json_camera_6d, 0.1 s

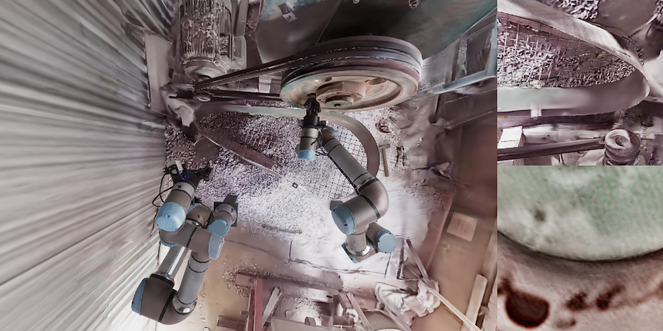R 314 -346 905, 11 -99 -4, 70 5 71, 0. L -216 -11 811, 6 -56 83, -100 -6 2, 88. Camera 1723, -5 9 -99
{"right": {"position": [0.314, -0.346, 0.905], "rotation": [0.704, 0.108, -0.702, 0.702, 0.050, 0.711], "gripper": 0.000}, "left": {"position": [-0.216, -0.011, 0.811], "rotation": [-0.039, 0.825, 0.564, -0.998, -0.063, 0.024], "gripper": 0.088}}

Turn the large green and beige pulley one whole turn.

{"right": {"position": [0.285, -0.345, 0.868], "rotation": [0.903, 0.112, -0.415, 0.417, 0.001, 0.909], "gripper": 0.000}, "left": {"position": [-0.216, -0.011, 0.811], "rotation": [-0.039, 0.825, 0.564, -0.998, -0.063, 0.024], "gripper": 0.088}}
